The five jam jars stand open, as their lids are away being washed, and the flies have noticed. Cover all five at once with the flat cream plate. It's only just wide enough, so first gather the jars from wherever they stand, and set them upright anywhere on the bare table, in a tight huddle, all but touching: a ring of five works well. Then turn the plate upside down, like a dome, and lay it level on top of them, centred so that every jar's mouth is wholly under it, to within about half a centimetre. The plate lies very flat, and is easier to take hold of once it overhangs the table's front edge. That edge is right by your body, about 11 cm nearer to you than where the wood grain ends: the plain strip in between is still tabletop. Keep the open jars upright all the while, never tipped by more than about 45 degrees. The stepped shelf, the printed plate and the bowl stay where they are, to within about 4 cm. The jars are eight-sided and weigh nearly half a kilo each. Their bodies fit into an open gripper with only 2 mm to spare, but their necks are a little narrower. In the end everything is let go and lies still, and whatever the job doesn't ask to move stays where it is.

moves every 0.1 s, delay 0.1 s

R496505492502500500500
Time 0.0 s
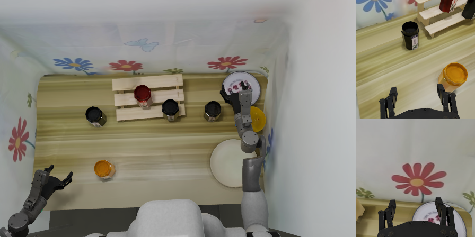C575 R553820377485528595599498517072e569814233 L389824291527559576594501467072e421794178

R493510484504499501500
R486522470505498502500
R482528461507498502500
R478536454496498500500
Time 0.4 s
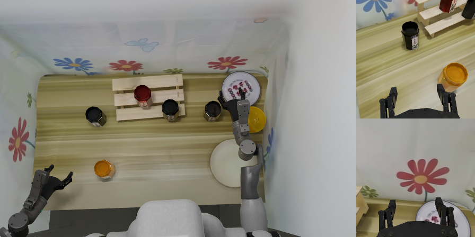C575 R549824368482518597598498518072e569814224 L389824291527559576594501467072e421794178

R479539452485498499500e507492463
R481526459482498498500e510492475
R483523464480498497500
R487513475485499498500
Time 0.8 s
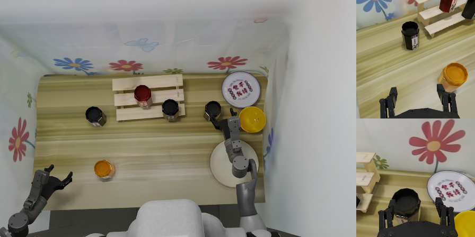C575 R542839350481543589598500521072e570812213 L389824291527559576594501467072e421794178

R491507483491499499500
R496503492496499499500
R498501498
hold
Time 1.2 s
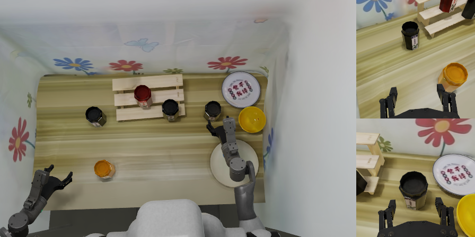C575 R540841346481550585598500522072e570811212 L389824291527559576594501467072e421794178

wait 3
R498504508
R496508516
R495511523
R494512526
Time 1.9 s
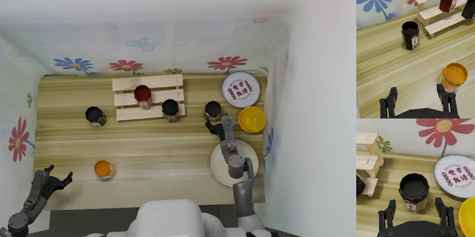C575 R539843351481550584598500522072e569813216 L389824291527559576594501467072e421794178

R494511524
R495510522
R496509518e504502519
R497508515e506501517
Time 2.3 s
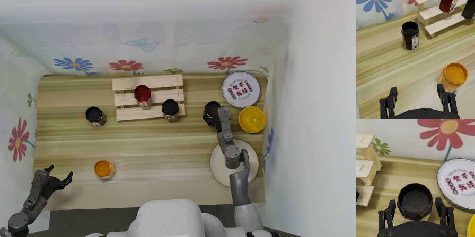C575 R537848360481550585598500521072e567814224 L389824291527559576594501467072e421794178

R499505508500500500472
R499502503500500500472
R500501501500500500480
R500501500500500500480
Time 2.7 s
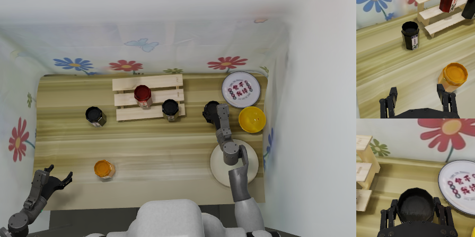C575 R536849362481550585598500522065e568814227 L389824291527559576594501467072e421794178

R500501500500500500480
hold
R498490499
R497479498
R487477490501496501490
R478480484502492501490
R463491469501486501490
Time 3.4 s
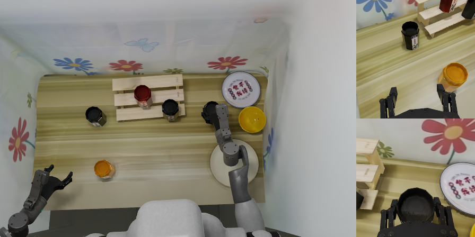C575 R532844358477551583596500527065e570814225 L389824291527559576594501467072e421794178

R453493460501482500490
R446495454501480500490
R445495453501479501490
R448499455501481501490
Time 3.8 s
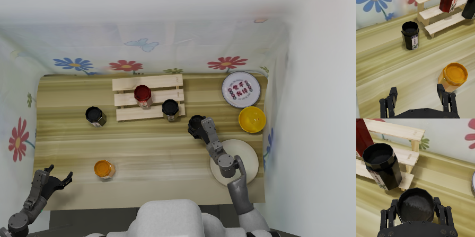C575 R510844337453551572584500554065e577811218 L389824291527559576594501467072e421794178

R453502459501483500490
R465501470501487501490
R476499480501491501490
R489497492502496500490
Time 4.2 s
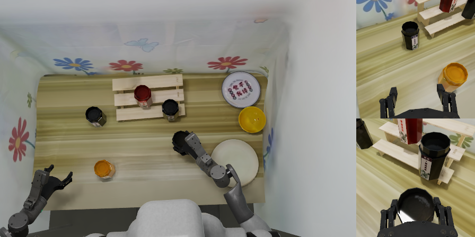C575 R499846326443551564575500566065e581809216 L389824291527559576594501467072e421794178

R494495498
R498494501
R499494501
R499494501
R498494502
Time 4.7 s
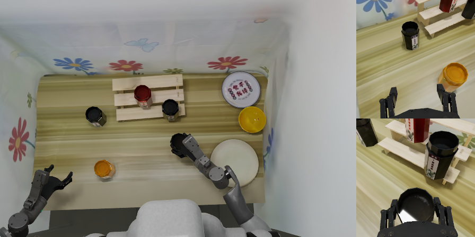C575 R498846325442551564574500567065e582809216 L389824291527559576594501467072e421794178

R499496501
R499497501
R499498501
hold
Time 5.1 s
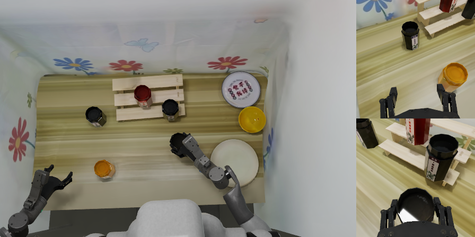C575 R498845325442550564574500568065e581809215 L389824291527559576594501467072e421794178

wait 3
R496505497
R493511494
R494514493
R497513495
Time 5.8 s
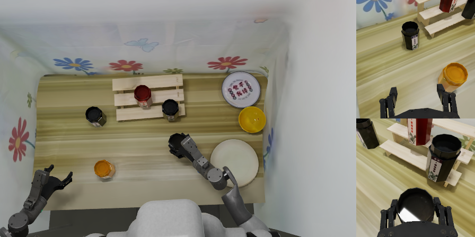C575 R496848324442550564574499568065e581809215 L389824291527559576594501467072e421794178

R499507497499500500514
R500504498499500500509
R500503498499500500507
R501505498
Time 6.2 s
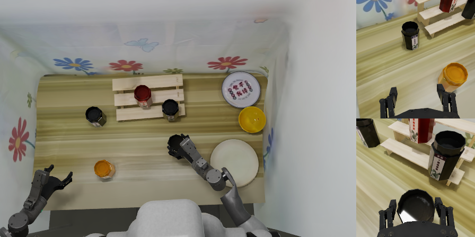C575 R495848324441549564574499568072e580809215 L389824291527559576594501467072e421794178

R501505498
R501505498
R501505498
R501503498
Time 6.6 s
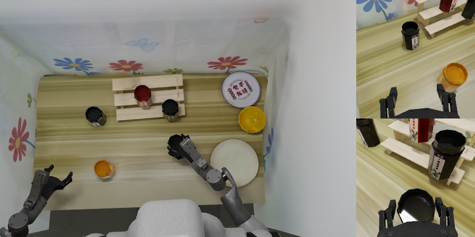C575 R495848324442550564574500567072e580809215 L389824291527559576594501467072e421794178

R500502499
hold
hold
hold
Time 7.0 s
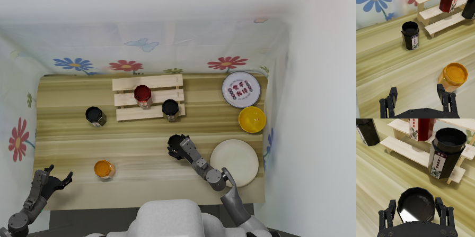C575 R496849323442550564574500567072e581809214 L389824291527559576594501467072e421794178

hold
R503489496
R507479492
R508471497501501500500
R508471503501502500500
R504474524501505501500
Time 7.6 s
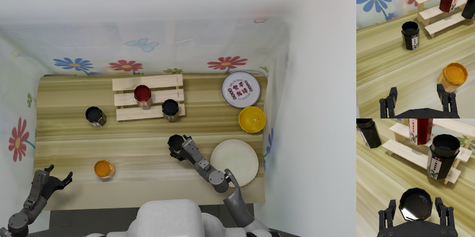C575 R498840322442551564574500567072e580809215 L389824291527559576594501467072e421794178

R502479543501508500500
R500478555501510500500
R500478556501510500500
R500482544502507501500
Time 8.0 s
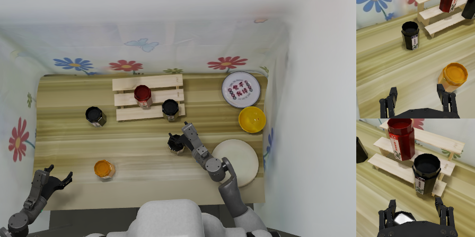C575 R498832342451551571583500556072e572813225 L389824291527559576594501467072e421794178

R501487530502505501500
R502494515
R501496506
R501499502
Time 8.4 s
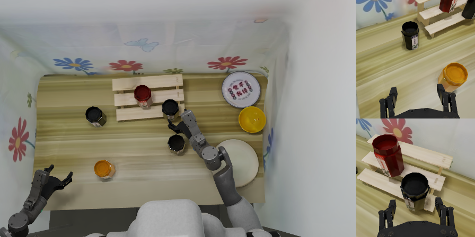C575 R497830347453550573584500554072e567815231 L389824291527559576594501467072e421794178

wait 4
R496505507
R492509513
R487512517
R486513519
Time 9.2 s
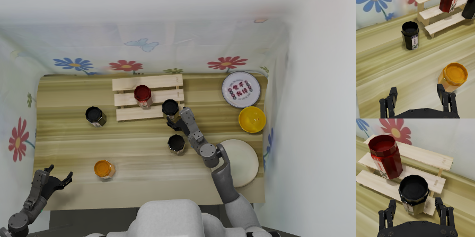C575 R494834353454550573585500553072e564815235 L389824291527559576594501467072e421794178

R487513518
R489512517e499498521
R490509514e502498519
R493508512
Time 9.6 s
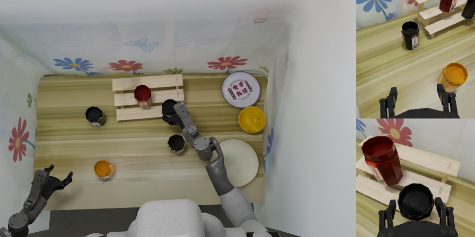C575 R490838358454550573585500553072e562815240 L389824291527559576594501467072e421794178

R495504507500499499472
R497501502500500500472
R499500500500500500480
R499500499500500500480e505499503
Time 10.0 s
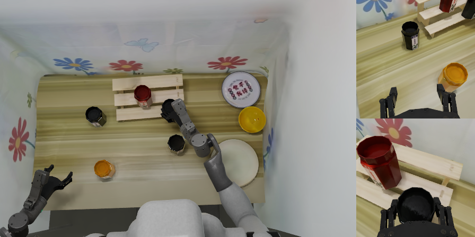C575 R489839360454550573585500553065e562814244 L389824291527559576594501467072e421794178

R499500499500499500480e505499503
hold
hold
hold
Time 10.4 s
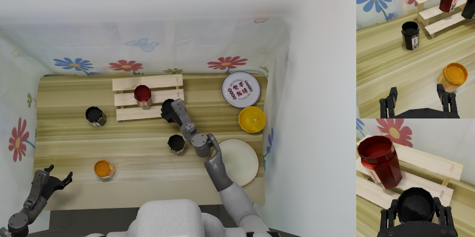C575 R489839360454550573584500554065e563814244 L389824291527559576594501467072e421794178

hold
R499490496
R499479492
R494477484
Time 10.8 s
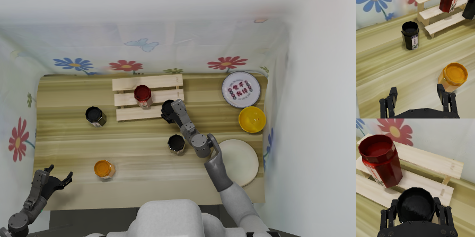C575 R489837358454552572584500554065e563814242 L389824291527559576594501467072e421794178

R489480478
R482492467
R478497461e501502475
R483514471e506500481
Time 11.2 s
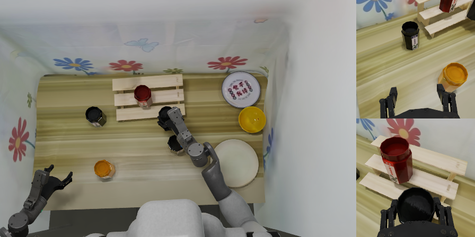C575 R484834346454551573585500553065e563815236 L389824291527559576594501467072e421794178

R490527484
R498530494
R499526497
R500511501
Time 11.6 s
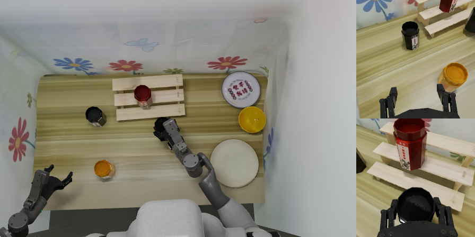C575 R482844341453550573584500554065e564815231 L389824291527559576594501467072e421794178

R501502501
R499496501
R499496502
R499496502
R499496502
R499496502
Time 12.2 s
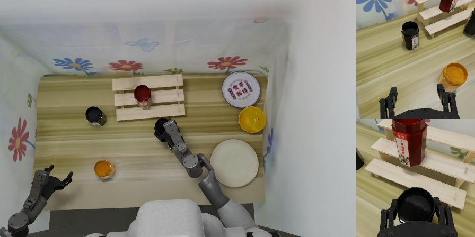C575 R482846341454551573584500554065e564815231 L389824291527559576594501467072e421794178

R500497501
R500498501
hold
hold
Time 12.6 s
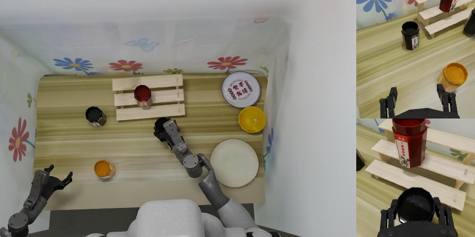C575 R482845342453550573584500554065e565815231 L389824291527559576594501467072e421794178

hold
R507505496
R513510493
R512514493
R506512495
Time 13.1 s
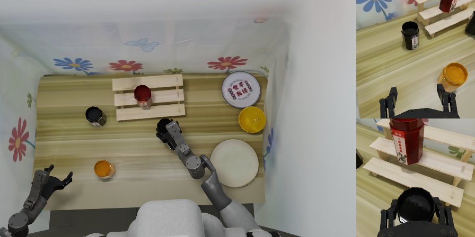C575 R485848340453550573584499554065e567815229 L389824291527559576594501467072e421794178

R502508497499501500514
R502506498499501500509
R501503499499500500507e504499502
R502505498e505499502
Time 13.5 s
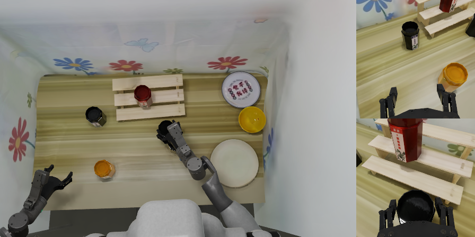C575 R485848340453549573584500554072e568814229 L389824291527559576594501467072e421794178

R502505498
R501505498
R501505498
R501504498
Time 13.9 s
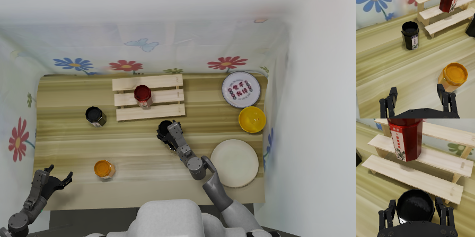C575 R486849340453550573584500554072e568814229 L389824291527559576594501467072e421794178

R501503499
R501502499
hold
hold
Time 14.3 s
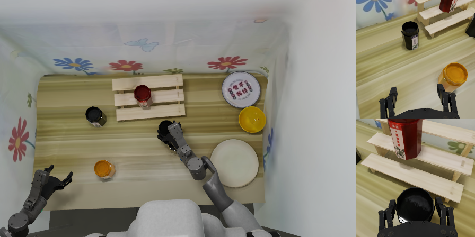C575 R486849340454550573584500554072e569814229 L389824291527559576594501467072e420794179

hold
R502490496 L503503509
R504480492 L506506519501502499500
R510473492501501501500 L512510534502504499500e479503516
R515473492500502500500 L514514544503504499500e476505523
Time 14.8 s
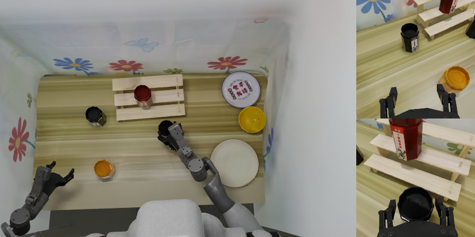C575 R489842337454551573585500553072e571814226 L391828301529558576593501464072e416796184

R529483497499506500500 L519517551503505498500
R540490503498510500500 L520518556503505498500
R555498506496513499500 L520517558503505498500
R561497507495514499500 L520517558504505498500
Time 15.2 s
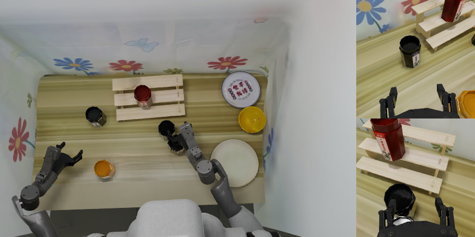C575 R503839338463554576590501543072e573813222 L397834320534555576591500459072e409800196

R566503504495515499500 L518515553504504498500
R566507501496516499500 L516513547503504498500
R565516494495515498500 L511509534502503499500
R562520491495515499500 L507506523
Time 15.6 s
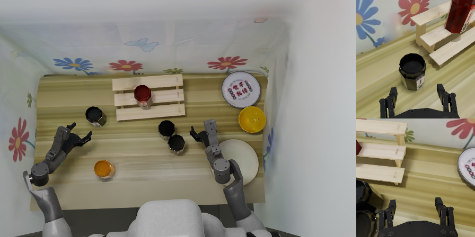C575 R529842339481560578597502523072e574811214 L403840338540550577589500454072e406805211

R559526487495514499500 L503503511
R557530485495514499500 L501500504
R552531484495512499500
R546528485496511499500
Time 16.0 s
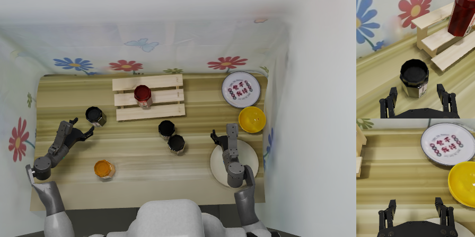C575 R554854334498565576600501502072e574809207 L404841341540550577589500454072e405805214

R533520489497508499500
R522514492498506499500
R511505497
R504502498
